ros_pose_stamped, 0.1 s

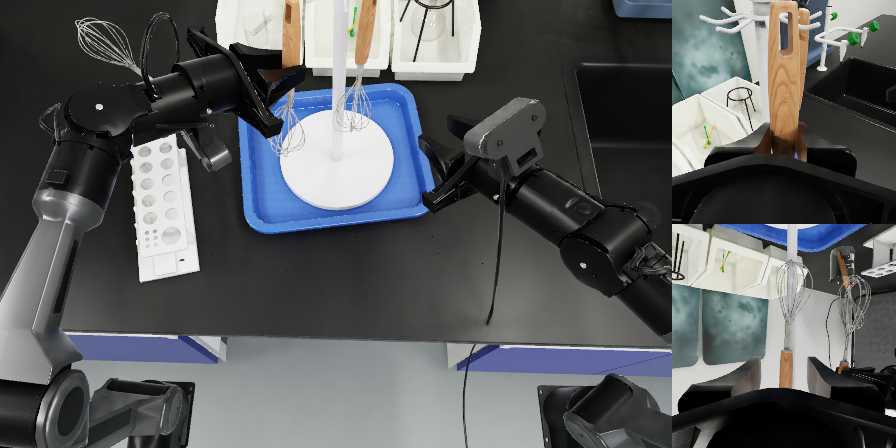R 297 -70 301, 75 58 -32, -61 79 -2, 39. L 361 112 340, 58 -73 -35, -79 -62 -1, 21. Camera -39 55 807, 40 0 -92, 1 -100 1
right_pose: {position: {x: 0.2969, y: -0.0702, z: 0.3010}, orientation: {x: -0.267, y: 0.766, z: 0.182, w: 0.556}}
right_gripper: {position: 0.0391}
left_pose: {position: {x: 0.3614, y: 0.1125, z: 0.3401}, orientation: {x: 0.738, y: -0.362, z: 0.514, w: 0.245}}
left_gripper: {position: 0.0211}

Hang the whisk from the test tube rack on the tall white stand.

right_pose: {position: {x: 0.2968, y: -0.0702, z: 0.3012}, orientation: {x: -0.267, y: 0.766, z: 0.182, w: 0.556}}
right_gripper: {position: 0.0403}
left_pose: {position: {x: 0.3681, y: 0.1075, z: 0.3370}, orientation: {x: 0.740, y: -0.362, z: 0.511, w: 0.245}}
left_gripper: {position: 0.0000}
